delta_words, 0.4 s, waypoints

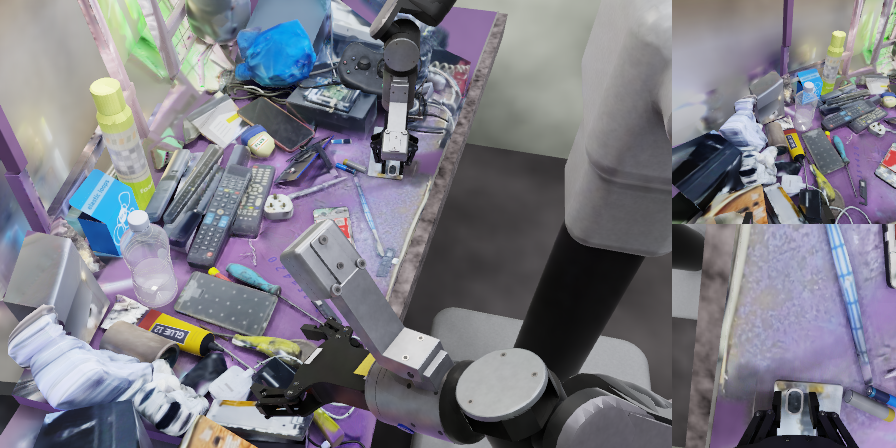R 105 801 883, 0 100 -5, -99 1 15, 26. L -49 528 302, -64 59 49, 60 -1 80, 70. Camera 818, 0 74 68, 100 1 0

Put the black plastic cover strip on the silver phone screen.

R left 9 up 47 near 17 tipnear 4 ccw 7 open 5
